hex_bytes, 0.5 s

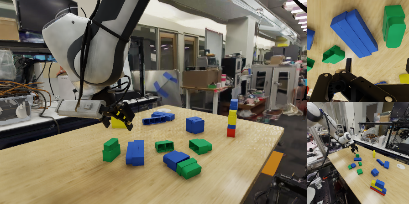R -116 203 544, 26 86 43, -90 6 44, 87. Camera 316, 0 21 98, 100 1 0

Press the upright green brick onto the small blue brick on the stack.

8C588E7FB77483778400D
